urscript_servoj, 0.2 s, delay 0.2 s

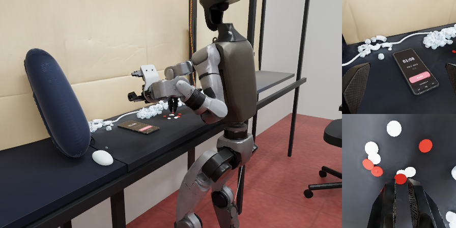R joints -77 -22 76 7 -2 65 69, 269 -26 25, 0 -1 -100, 98 18 0, 11. L joints 17 19 73 -38 -20 45 -83, 162 280 170, 89 -35 -29, -36 -93 2, 82. Camera -557 996 404, 61 -74 -29, -77 -63 -1
servoj([-1.3430, -0.3894, 1.3304, 0.1185, -0.0323, 1.1324, 1.2119]) # right
rq_move(219) # right
servoj([0.2963, 0.3261, 1.2761, -0.6688, -0.3543, 0.7806, -1.4458]) # left
rq_move(0) # left

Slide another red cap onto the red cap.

servoj([-1.2638, -0.5555, 1.3222, -0.0743, -0.0398, 1.1314, 1.1932]) # right
rq_move(233) # right
